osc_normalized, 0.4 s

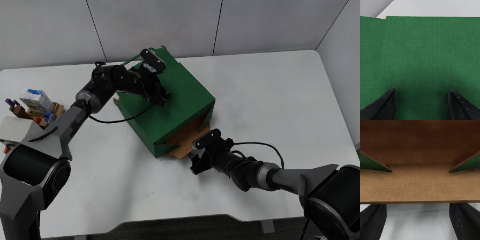R 313 -87 49, 59 42 -69, 57 -82 -1, 61. L 476 18 137, 36 -49 -80, -81 -59 0, 50. Camera 12 -15 845, 45 -2 -89, -5 -100 0

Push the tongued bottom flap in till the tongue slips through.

[0.163, 0.113, 0.080, 0.082, -0.134, 0.002, -0.21, 0.000, 0.001, 0.000, 0.000, 0.000, 0.000, 0.00]
